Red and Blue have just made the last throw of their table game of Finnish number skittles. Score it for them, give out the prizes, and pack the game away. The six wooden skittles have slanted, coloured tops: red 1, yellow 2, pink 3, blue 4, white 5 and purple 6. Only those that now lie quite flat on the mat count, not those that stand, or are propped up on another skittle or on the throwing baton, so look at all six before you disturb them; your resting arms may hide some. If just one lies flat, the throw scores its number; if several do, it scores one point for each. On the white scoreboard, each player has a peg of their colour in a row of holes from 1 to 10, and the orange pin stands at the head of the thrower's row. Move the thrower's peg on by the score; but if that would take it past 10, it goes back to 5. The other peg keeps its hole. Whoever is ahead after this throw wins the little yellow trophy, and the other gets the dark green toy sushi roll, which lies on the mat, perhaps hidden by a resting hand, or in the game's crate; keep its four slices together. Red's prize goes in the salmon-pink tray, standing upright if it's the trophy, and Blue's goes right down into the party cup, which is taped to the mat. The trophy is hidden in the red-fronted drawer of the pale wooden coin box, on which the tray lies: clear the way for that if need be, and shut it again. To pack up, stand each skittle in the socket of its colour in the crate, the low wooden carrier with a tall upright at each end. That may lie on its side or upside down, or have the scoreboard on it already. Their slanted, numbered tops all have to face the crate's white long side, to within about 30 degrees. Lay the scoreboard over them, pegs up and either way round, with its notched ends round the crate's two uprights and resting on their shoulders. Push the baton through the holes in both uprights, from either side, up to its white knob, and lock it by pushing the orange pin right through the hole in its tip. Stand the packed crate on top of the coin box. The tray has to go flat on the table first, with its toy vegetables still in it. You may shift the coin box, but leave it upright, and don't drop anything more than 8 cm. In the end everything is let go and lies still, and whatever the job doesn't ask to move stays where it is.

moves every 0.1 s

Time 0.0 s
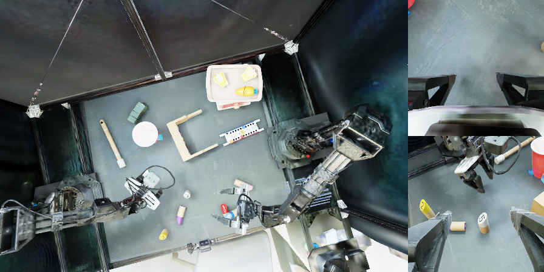C584 R507690213406535507513517598061 L448741223525593528421503561061

R506507511498502494462 L493490503499501501500
R512513522496504488462 L486481505498503503500
R520518537494506482476 L477465510496504503500
R525522546492507479495 L471456512495504504500
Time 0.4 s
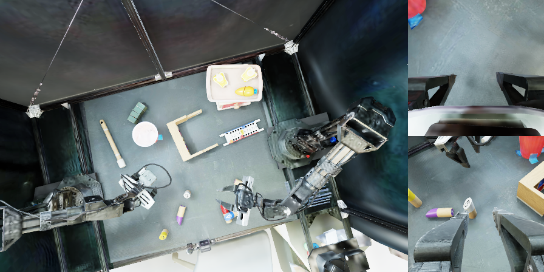C584 R512696222414549510521518596023 L442734226522594525425500566061

R529527551491508477500 L465448513494504504500
R531529554491509476500 L463443513494505505500
R532531554491509476500 L464439514494505504500
R532532553490508476500 L464437514494505504500
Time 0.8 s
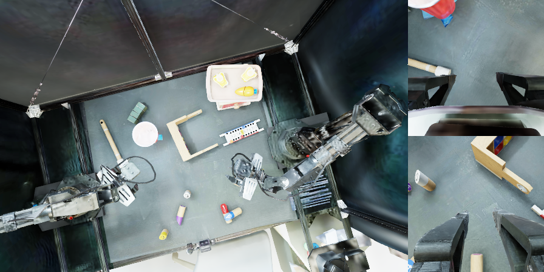C584 R522706242433573512536517592023 L427716231515597517430498572061

R532533552490508476500 L464439514494506504500
R531533551489509476500 L464439514494506504500
R530534549489510476500 L470446512495505503500
R530535548489511476500 L475453510496504503500
